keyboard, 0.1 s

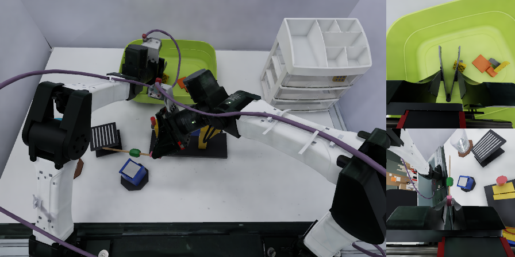R -76 522 228, -87 44 -22, 14 65 75, 13. L -128 655 592, 21 53 82, 96 3 -27, 46. Camera 704, 2 87 49, 100 -3 0

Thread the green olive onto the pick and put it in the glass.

R> x13 L> f2 x2
